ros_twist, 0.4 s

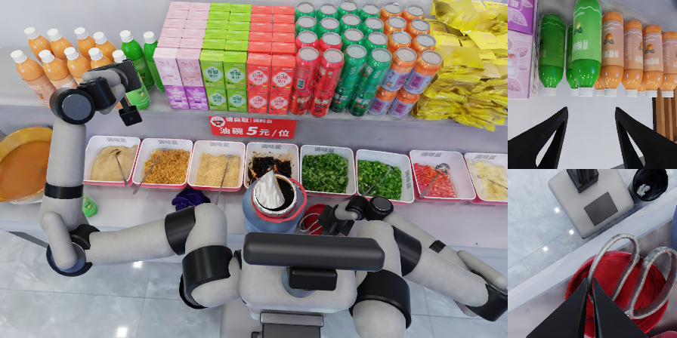R 217 -170 42, -19 13 -97, 54 84 0, 6. L 468 442 490, 77 35 -53, -43 90 -2, 55. Camera -102 73 1042, 49 2 -87, 4 -100 0

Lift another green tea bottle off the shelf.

right_twist: {linear: {x: -0.003, y: 0.001, z: -0.001}, angular: {x: 0.00, y: 0.00, z: 0.00}}
right_gripper: {position: 0.000}
left_twist: {linear: {x: 0.106, y: 0.021, z: -0.029}, angular: {x: -0.01, y: 0.00, z: -0.11}}
left_gripper: {position: 0.056}
